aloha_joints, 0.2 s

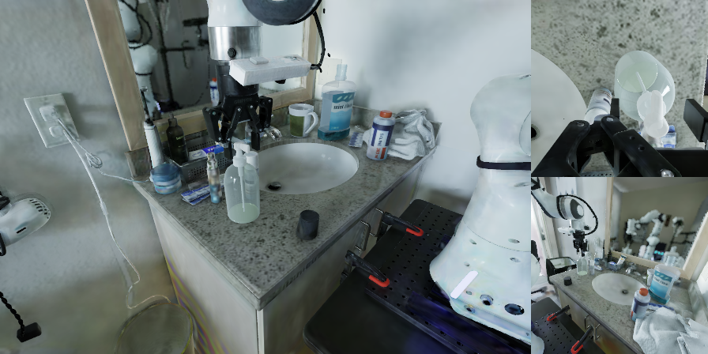R joints 47 -10 -18 -135 -4 126 36, 419 227 164, 0 0 -100, 10 99 0, 62. Camera 49 535 379, 61 -61 -50, -71 -70 -1
[0.813, -0.178, -0.309, -2.360, -0.072, 2.193, 0.633, 0.71]

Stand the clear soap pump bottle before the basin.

[0.814, -0.138, -0.315, -2.368, -0.059, 2.247, 0.622, 0.70]
